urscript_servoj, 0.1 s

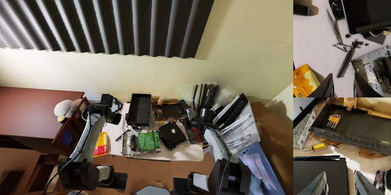R joints -8 76 52 -24 -34 -29, 358 -202 166, 62 48 -62, 57 -82 -5, 33. L joints 2 74 74 -67 6 13, 291 238 206, 40 -10 -91, -21 -98 1, 24. Camera -103 31 853, 68 3 -73, 7 -100 2
servoj([-0.1429, 1.3341, 0.9145, -0.4268, -0.5958, -0.4982]) # right
rq_move(169) # right
servoj([0.0408, 1.2993, 1.2998, -1.1614, 0.1114, 0.2292]) # left
rq_move(192) # left

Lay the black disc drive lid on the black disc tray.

halt
